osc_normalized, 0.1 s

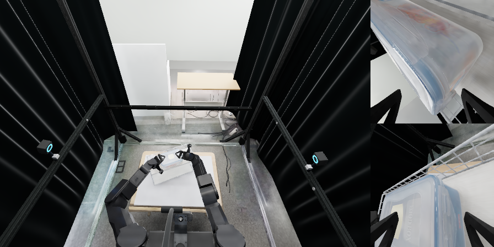R 679 26 260, 48 72 -50, 26 -66 -71, 86. L 625 182 262, 67 -48 -57, -23 60 -77, 79. Camera -80 -1 1412, 71 -1 -71, 0 -100 2

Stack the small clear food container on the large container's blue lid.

[-0.003, -0.029, 0.018, 0.000, 0.000, 0.000, -0.73, -0.020, 0.023, 0.026, 0.000, 0.000, 0.000, -0.61]
